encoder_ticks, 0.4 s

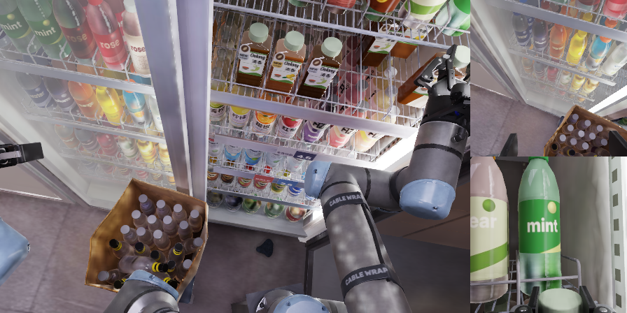R joints -108 -81 -131 41 75 -2, 416 -566 237, 83 -55 15, -55 -84 -2, 41. L joints -44 -54 -110 -85 69 41, 379 278 139, 49 -1 -87, 1 -100 1, 88. Camera 85 -12 695, 38 -16 -91, -19 -98 9
818,1127,552,2515,2902,2030,41,1548,1436,791,1081,2836,2515,88

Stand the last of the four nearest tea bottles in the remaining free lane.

910,1158,530,2512,2816,2015,1,1548,1436,791,1081,2836,2515,88
